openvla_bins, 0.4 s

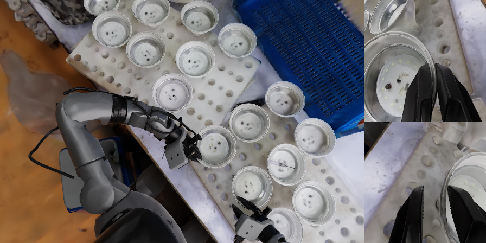R 155 228 735, -52 -47 71, 50 -84 -19, 25. L 44 101 731, 62 62 48, -79 48 39, 6. Camera 849, 0 -23 -97

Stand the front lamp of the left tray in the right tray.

127 127 123 128 128 128 80 129 128 131 128 129 128 0
